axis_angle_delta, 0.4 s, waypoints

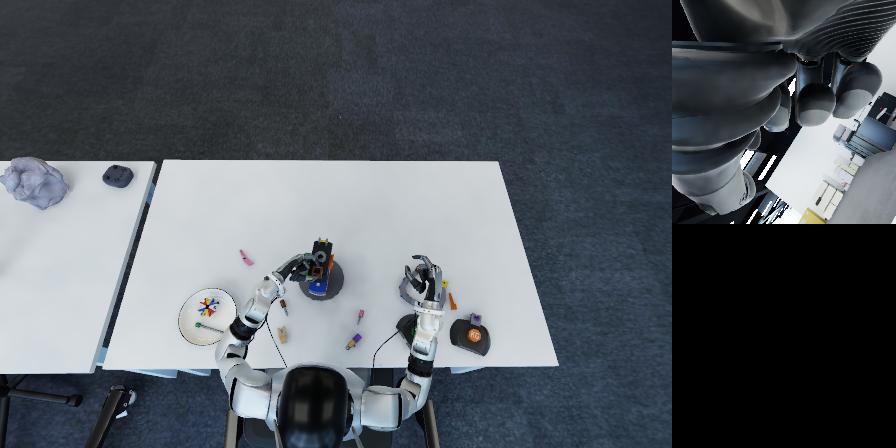R 353 -216 272, 50 84 19, 67 -52 53, 25, tips -40 75 129, -38 113 129, -32 75 77, -47 78 73, -57 81 60. L 332 39 201, -6 -97 -25, 100 -6 -1, 26, tips 13 77 131, 11 116 130, 14 81 76, 29 84 75, 42 84 66. Camera -6 -28 1121, 48 2 -88, 8 -100 2

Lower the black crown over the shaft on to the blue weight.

right position: 0.0 0.0 0.0; rotation: 0.72 -0.65 -0.25 0.1; gripper: 2.8; thumb: 0.0 0.1 0.0; index: 0.0 0.0 0.0
left position: 0.0 0.1 -0.9; rotation: 0.56 -0.47 0.68 0.3; gripper: 0.0; thumb: 0.0 0.0 0.0
